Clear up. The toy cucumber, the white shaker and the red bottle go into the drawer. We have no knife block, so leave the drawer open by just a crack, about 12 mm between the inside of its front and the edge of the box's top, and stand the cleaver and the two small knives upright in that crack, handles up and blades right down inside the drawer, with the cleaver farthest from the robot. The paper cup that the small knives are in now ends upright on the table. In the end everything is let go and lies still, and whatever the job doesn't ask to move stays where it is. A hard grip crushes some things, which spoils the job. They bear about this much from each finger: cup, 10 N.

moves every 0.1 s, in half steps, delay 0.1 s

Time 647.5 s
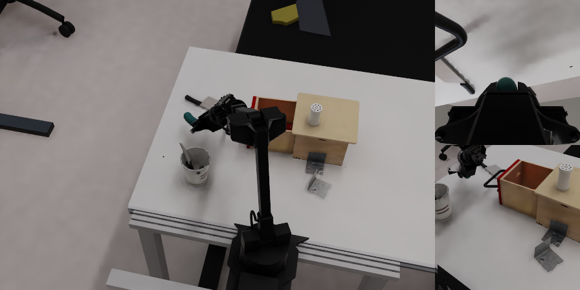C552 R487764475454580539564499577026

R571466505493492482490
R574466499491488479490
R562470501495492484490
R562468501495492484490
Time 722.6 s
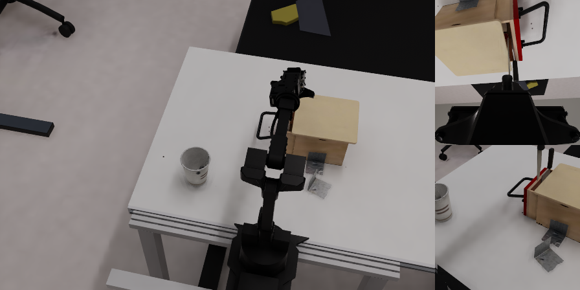C552 R545726466523581554593498463012

R503496500
R503496500
hold
hold
hold
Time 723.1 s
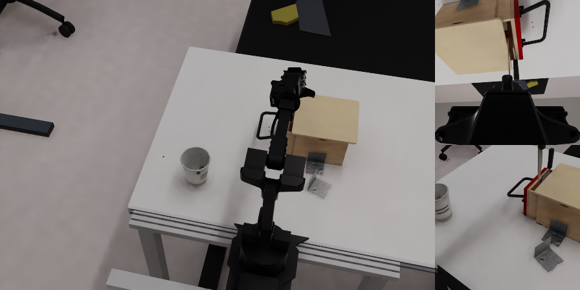C552 R545725466524580555593498463012

hold
R494508502500500503490
R489514506499502506490
R493524503
R497528503500500500490
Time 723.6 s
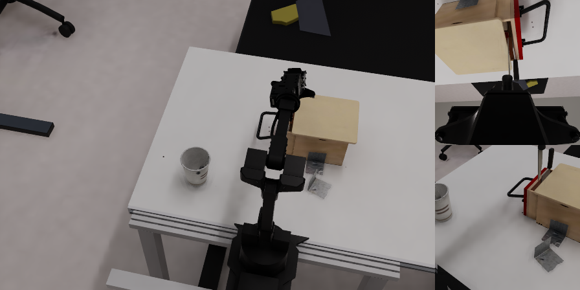C552 R545726466524580556593498463012

R497536500
R497538500
R500548500
R500558500497502503490
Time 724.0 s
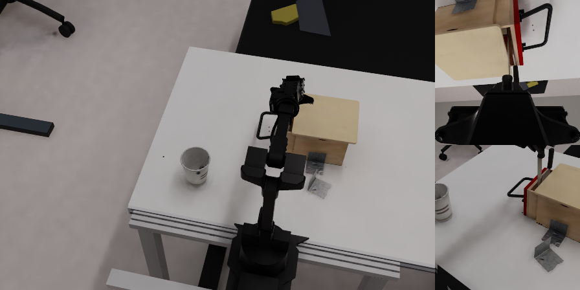C552 R545732467524579557593499463012

R500542500
R500538500
R500536503
R500542500497500503490
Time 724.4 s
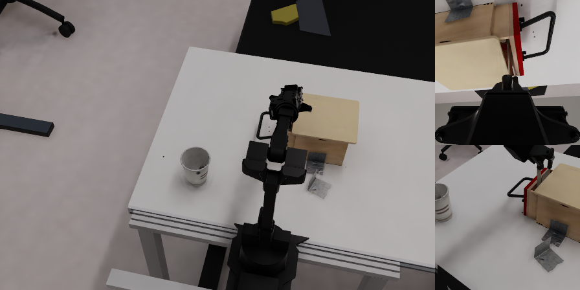C552 R545739467523579557593499463012

R500532500
R500526500
R500522500
R500522500
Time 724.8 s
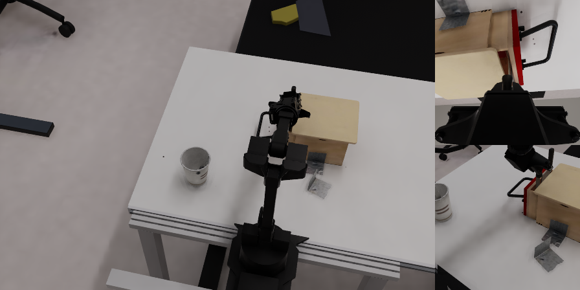C552 R545744467522579557593500463012

R500522500
R498522501
R498522501
R500518500
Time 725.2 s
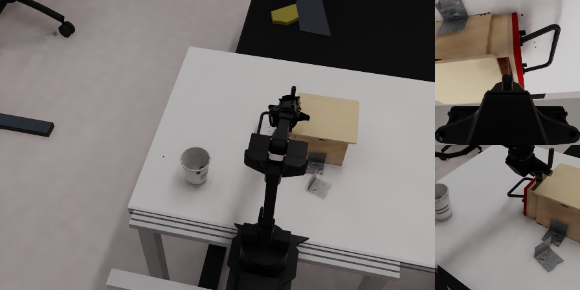C552 R545747467523579556593500463012

R500510500
R499508498
R499508498
R499508498
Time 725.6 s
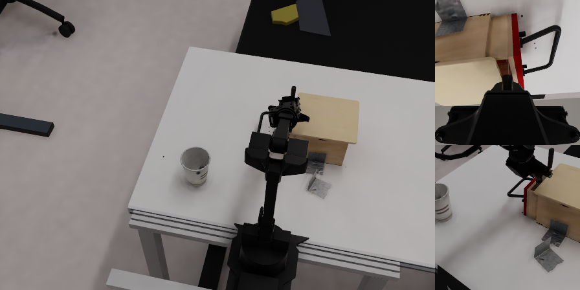C552 R545748468522579557593500463012

R499506498
R500506497
R500506497
R500504500
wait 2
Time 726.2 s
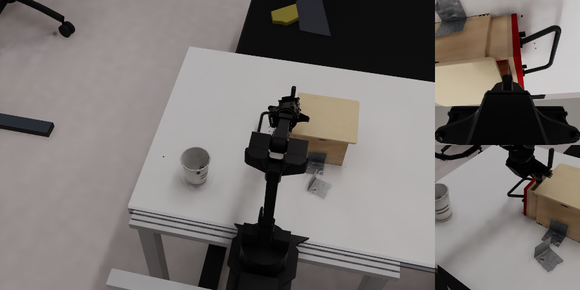C552 R545748468522580556593500463012

hold
hold
hold
R500498500501502502514
R500498500501500502511
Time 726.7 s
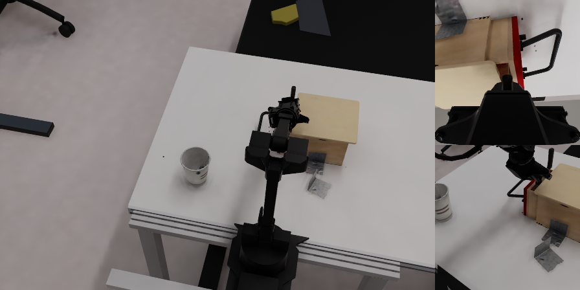C552 R545749468522580556593500463013

R500498500501500502508
hold
hold
hold
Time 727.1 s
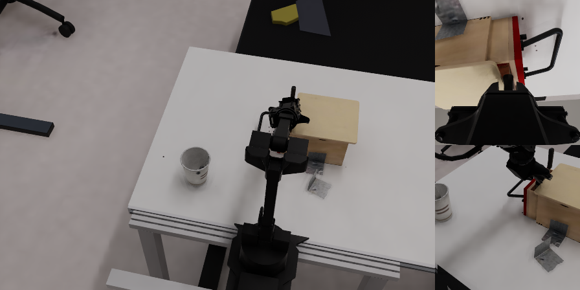C552 R545749467522580555593500462022

R488466482498498501500
R476434460496496501500
R461436465488490504508
R450454476480486511508
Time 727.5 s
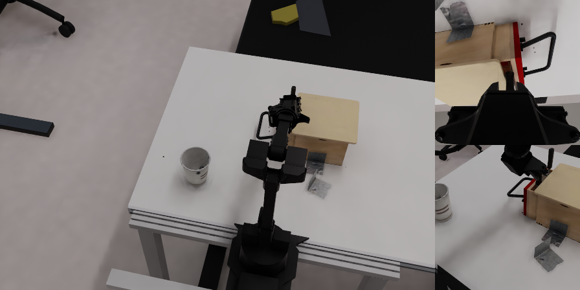C552 R543744462521583551593500463023

R437476479473484514505
R434484479473484514500
R429492475470482514500
R429498473467482514500
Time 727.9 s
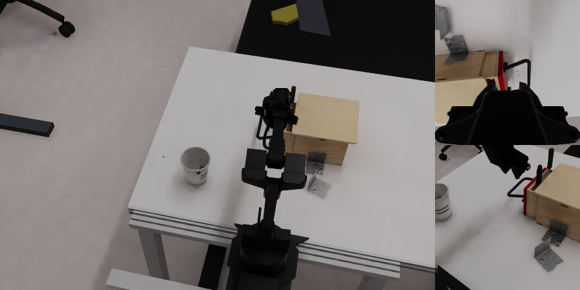C552 R533741455508594532595502469029

R430496474469482515500
R429494473469482515500
R429496473467482516500
R428496471467484516500
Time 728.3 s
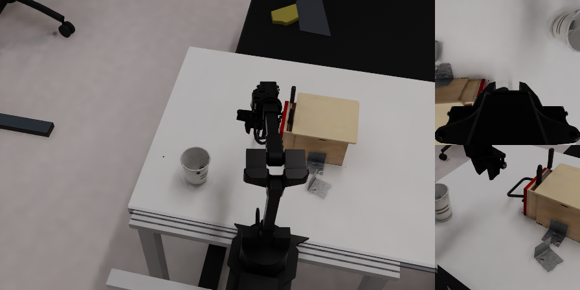C552 R520740448496599509597506477029

R430496471467484514500
R429498470467484514500
R455498485482488509500
R460500486483490508500
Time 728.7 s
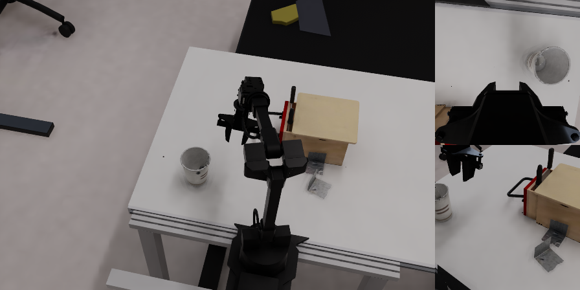C552 R508740441486598486598512484029

R458498480479490509500
R455498482479490509500
R470498491488492504500
R477500493491494502500
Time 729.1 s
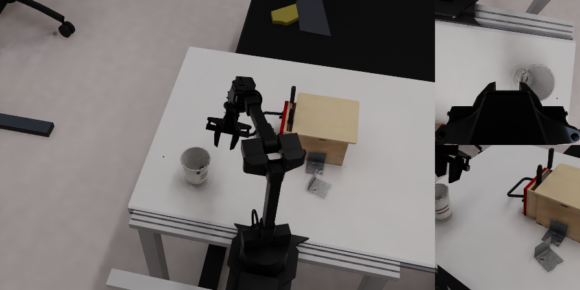C552 R502740438481594473598516487029

R475498492491496505500
R475498492489494506500
R479498494491494505500
R479498494493496503500
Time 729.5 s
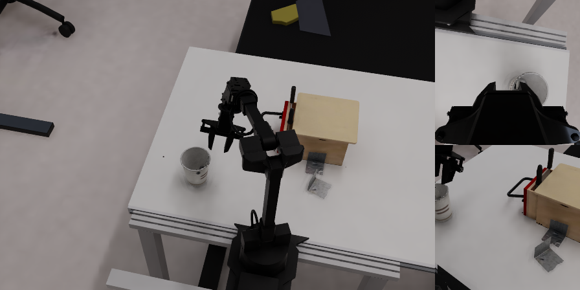C552 R499741436479592466598518489029

R479498494493496503500
R481498495493496503500
R483498495494496502500
R489496499
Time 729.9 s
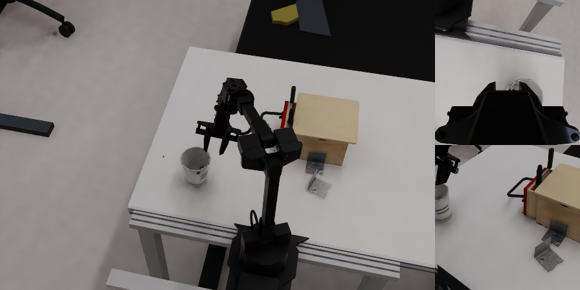C552 R496741434478589461597520490029

R493496501
R493496501
R493496501
R494496502
R494496502
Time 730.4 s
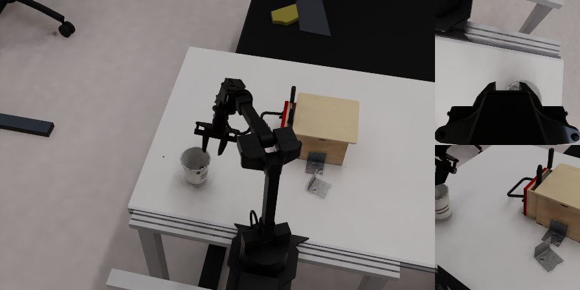C552 R495741434478589460598520490029

R496498501
hold
hold
hold
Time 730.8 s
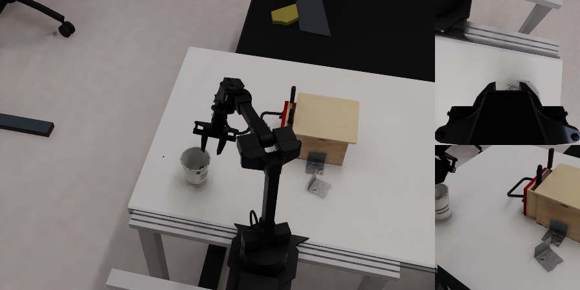C552 R495740434478589460598520491029

hold
R496522498
R493542498500498503500
R493548498
R495548494
R495534497
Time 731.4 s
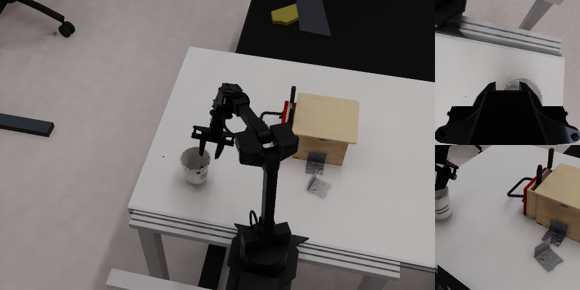C552 R493746435477589460597521490029

R496526495
R499516496
R499512496
R500508497500498500471
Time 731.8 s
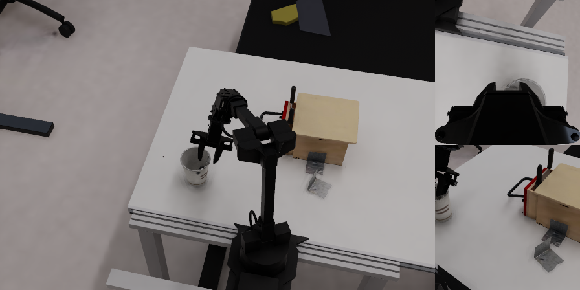C552 R492750435477589460597521490029

R502506496500498500471
R502506496500498500484
R502506496
R500504497
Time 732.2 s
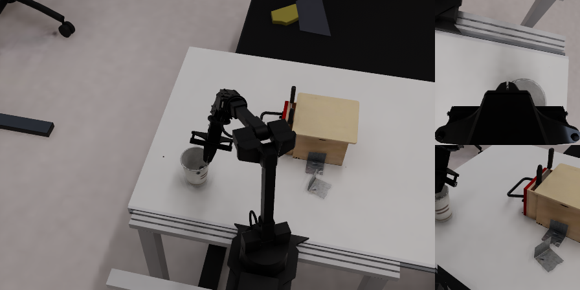C552 R492750435477589459597521491002

R500504497
R504474499502500499499
R504444502503500497499
R504416502
R502398509506502498499
R501394507506502501499
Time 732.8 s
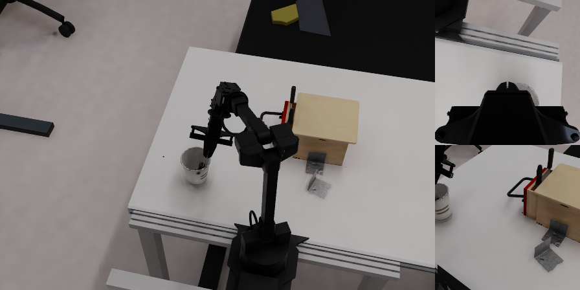C552 R493741433478588457597521491002

R499396506
R501432504
R501472504
R501490502
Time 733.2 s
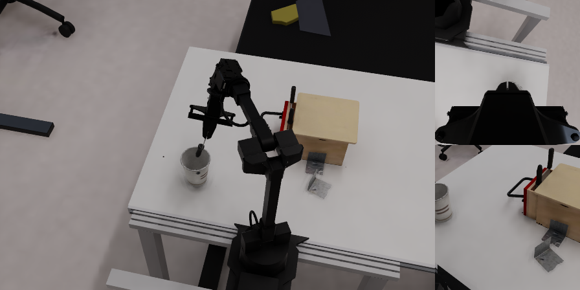C552 R493727434478589459597521492002

R501488502
R501488502
R501490502
R501492502
R501494502
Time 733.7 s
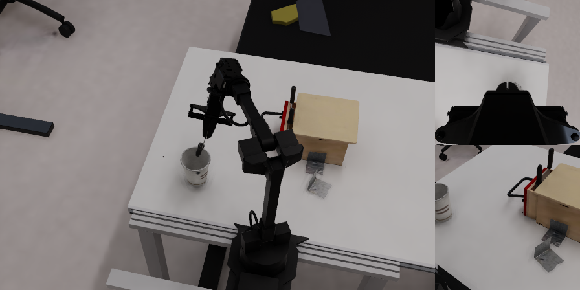C552 R493726434478589459597520491002

hold
hold
hold
R479500509514508491499
R457500520527514486499
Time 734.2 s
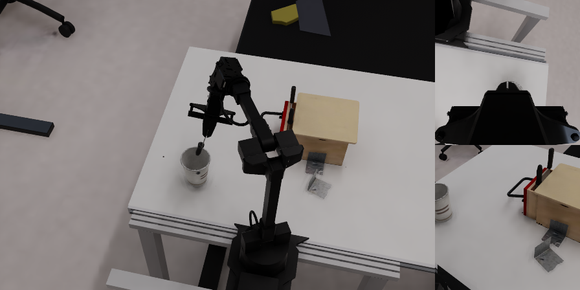C552 R492725435478589461597519489002

R444502520535512482499
R443508515532512482499
R446522510529510482499
R451534506528510480499
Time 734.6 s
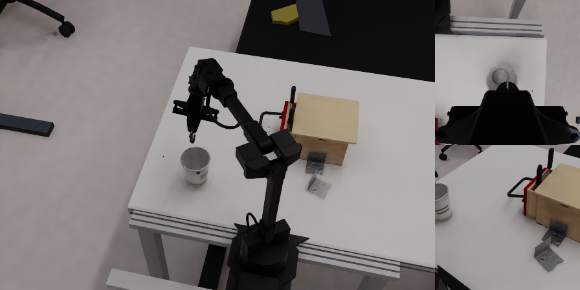C552 R483727439486597482597510478002

R458540503525510480499
R463542502525508480499
R467552501525510480499
R467558501526510479499
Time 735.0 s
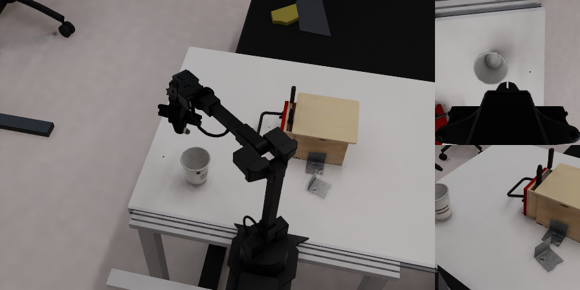C552 R476732442498600506594504467002

R472562497526508479499
R475566497525508480499
R477568498524510478499
R477568498524510478499
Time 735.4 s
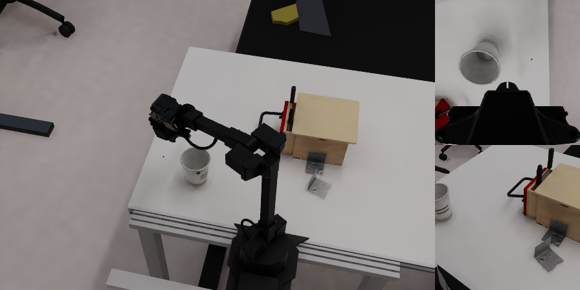C552 R472742445513596525589499455002

R478570495525508477499
R478568495525508477499
R476568496525510477499
R476564499525512477499
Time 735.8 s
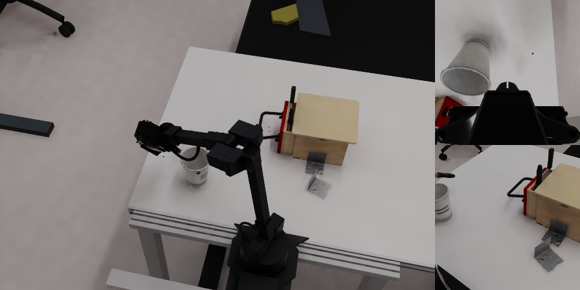C552 R469753446530586542582498443002

R479566499525512477499
R477564500525510477499
R485544497512504483499
R487542497507502487499
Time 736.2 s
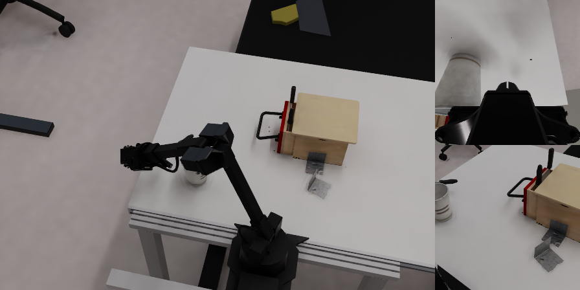C552 R466764447545573552576499435002

R491538502512504490499
R493538501511504488499
R495528497505502491499
R494524499
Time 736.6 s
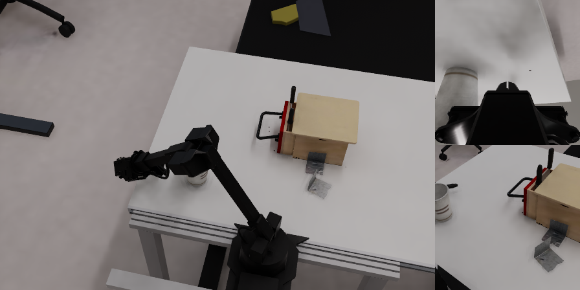C552 R464770448552566554573500431002

R496522498
R497522500
R496522501
R494520499502496499499
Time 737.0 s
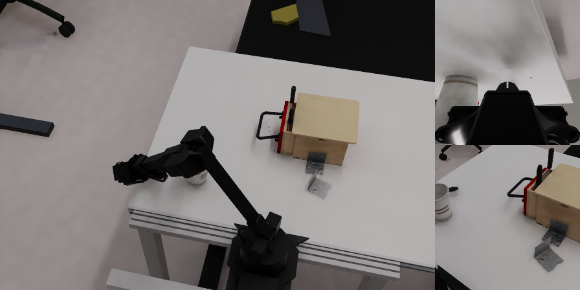C552 R464773448553565554572499431002

R496520501
R494518499
R496514498500498500515
R494508499501496502515
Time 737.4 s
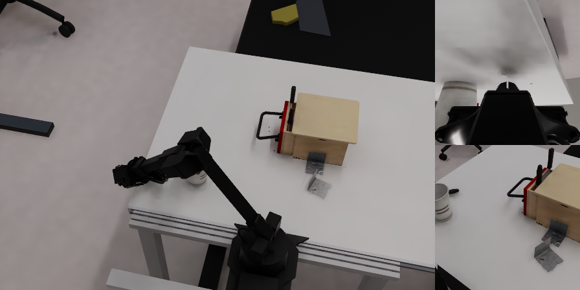C552 R464775448554564555572499430003

R496506501501496502511
R497508500
R499508498
R499506498
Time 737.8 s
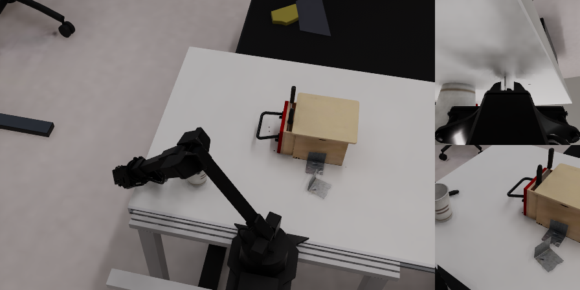C552 R463775448553564556572500431016

hold
hold
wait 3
R504478505493500503500
R509456508486502509500
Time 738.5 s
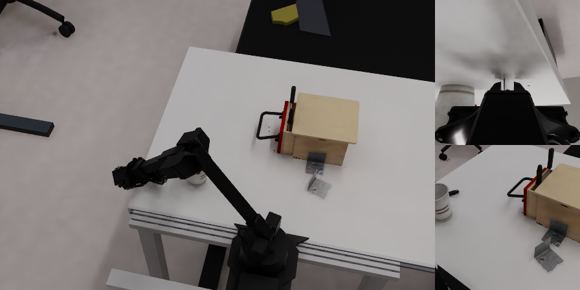C552 R463775448552564556573500432016

R504458520481504521512
R501472530477504529512
R506486533474506529507
R509488534473506527500
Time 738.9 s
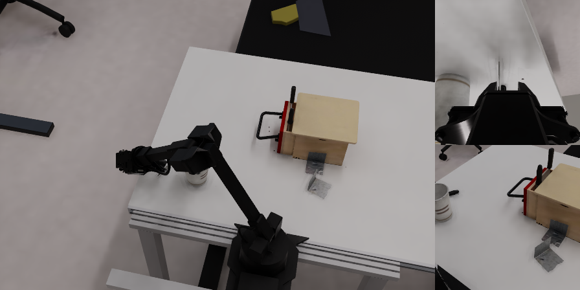C552 R462771450543578547575499434027

R506488536474506529500
R506486536476506530500
R508490535474508529500
R508492535473506527500
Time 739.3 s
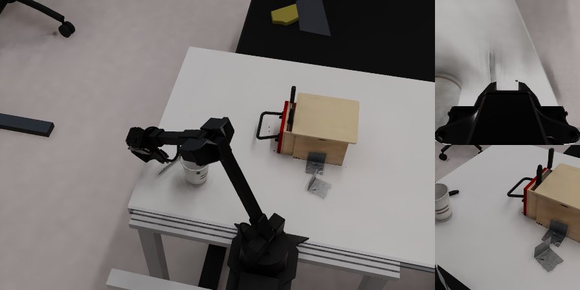C552 R462770454527592529575498434027

R512494534472506525500
R514496533472508525500
R515494531472508525500
R515496529472506525500
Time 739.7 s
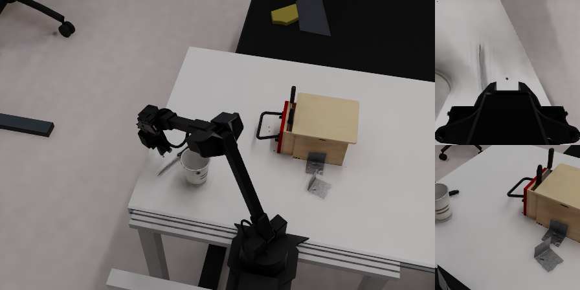C552 R461769459509599510575500434027

R519496523472506525500
R520496522470506527500
R524498520470504527500
R524498517470504527500
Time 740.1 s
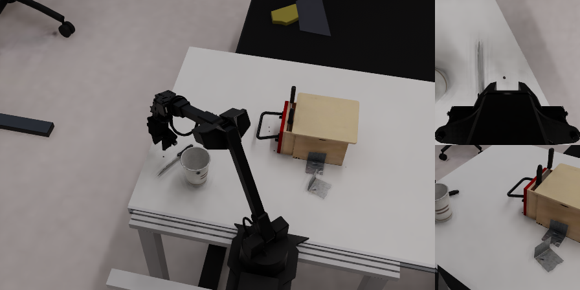C552 R462768461491599490575500434027

R529498513472506525500
R530498512472506525500
R532498508470504527500
R531498506471504528500
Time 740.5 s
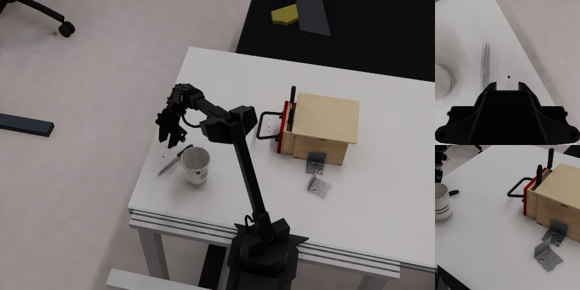C552 R466768462474592470575500434027

R533498506471504528500
R535498505471504528500
R532498505475504526500
R528498506478504520500
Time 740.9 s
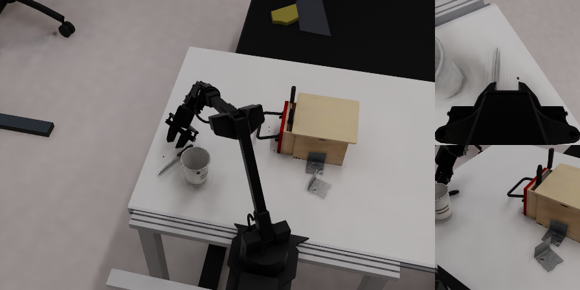C552 R471768461459578453575500434027

R522498505481504518500
R519496505484504518500
R519496505484502518500
R519496505484502518500
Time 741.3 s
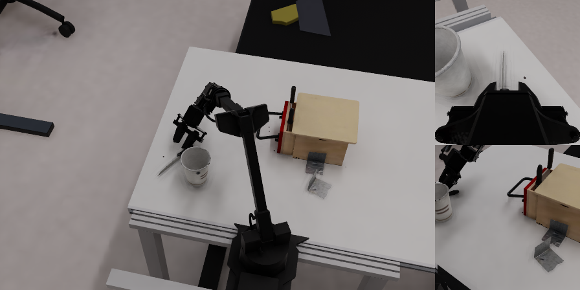C552 R474768461450566444574499433027

R517496505487502516500
R511496504493502511500
R507496505498502507500
R503494503
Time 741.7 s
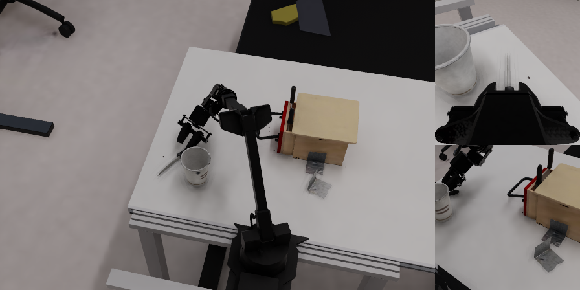C552 R476768461446559440574499433027

R503492503
R501492504
R501492504
R503496503
hold
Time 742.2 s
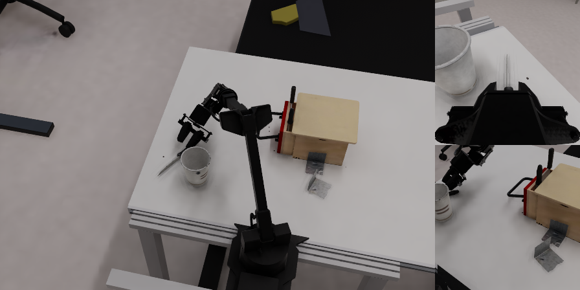C552 R476767461445558440574500432027

hold
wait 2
R496514498502492499500
R492528496500484497500
R492536499500488497500
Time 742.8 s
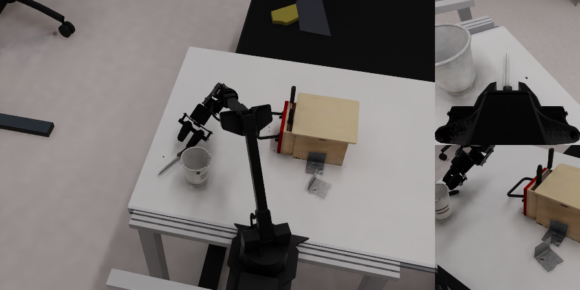C552 R476768462445557439575501434027

R494542499502494496500
R496532498
R497526497
R497518500
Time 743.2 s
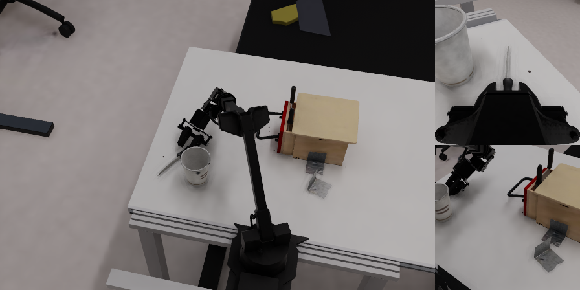C552 R476773462447556437577500436027

R497512500
R497508500503498497473
R499506498503498497473
R497506497502498496486
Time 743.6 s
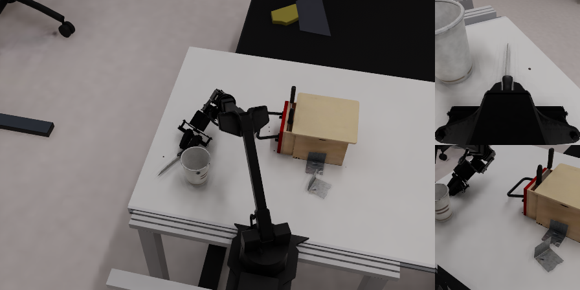C552 R476775462447556437577501436013

R496506498502498496489
R499504498503498497489
R499504498502498499489
R498480494499500498490
